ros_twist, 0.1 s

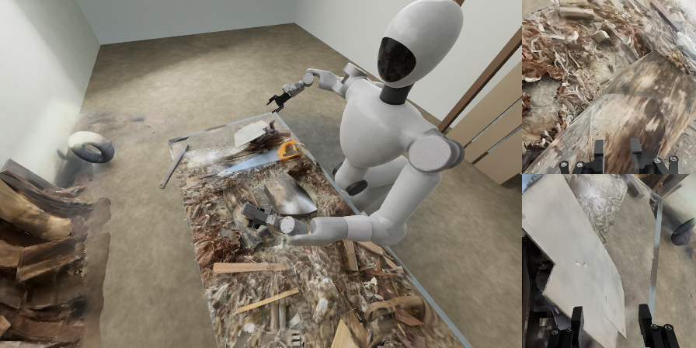R 214 -553 242, 85 -4 -53, 31 -77 56, 49. L 545 44 138, 44 -67 -60, -60 -71 36, 24. Camera 648 455 954, -22 -59 -78, -94 34 1

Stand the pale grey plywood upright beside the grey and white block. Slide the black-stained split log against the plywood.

right_twist: {linear: {x: -0.006, y: 0.033, z: -0.027}, angular: {x: -0.27, y: -0.23, z: 0.19}}
right_gripper: {position: 0.046}
left_twist: {linear: {x: 0.077, y: -0.073, z: -0.062}, angular: {x: -0.14, y: 0.22, z: 0.28}}
left_gripper: {position: 0.016}
